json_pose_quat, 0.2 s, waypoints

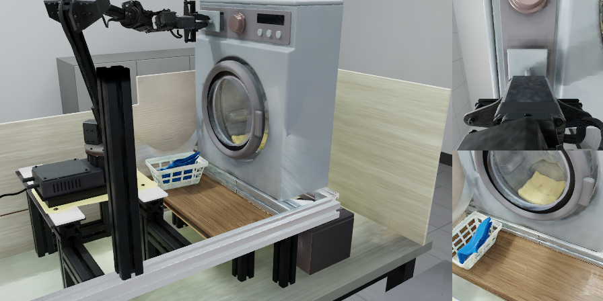R 317 126 426, 100 -1 -1, -1 0 -100, 7. Camera -299 -882 497, 53 78 -33, 83 -56 0
{"arm": {"position": [0.317, 0.126, 0.426], "rotation": [0.495, -0.501, 0.505, -0.499], "gripper": 0.007}}

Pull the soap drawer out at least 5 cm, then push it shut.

{"arm": {"position": [0.328, 0.124, 0.427], "rotation": [0.495, -0.497, 0.504, -0.504], "gripper": 0.000}}
